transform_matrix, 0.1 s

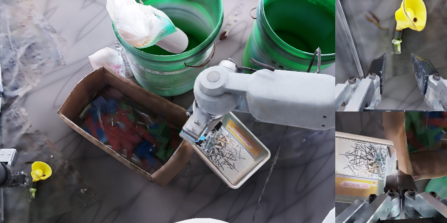R 355 -178 200, 3 3 -100, 76 65 5, 1. L 337 350 103, 0 0 -100, -21 -98 0, 33. Camera 103 -26 1188, 31 -7 -95, -24 -97 0
right matrix: -0.654 0.755 0.034 0.355 0.756 0.653 0.035 -0.178 0.004 0.048 -0.999 0.200; gripper: 0.001
left matrix: 0.978 -0.208 0.002 0.337 -0.208 -0.978 0.004 0.350 0.002 -0.005 -1.000 0.103; gripper: 0.033

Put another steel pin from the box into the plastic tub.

right matrix: -0.659 0.752 0.021 0.336 0.753 0.658 0.028 -0.198 0.007 0.034 -0.999 0.196; gripper: 0.000
left matrix: 0.978 -0.208 0.002 0.337 -0.208 -0.978 0.004 0.350 0.001 -0.004 -1.000 0.103; gripper: 0.032
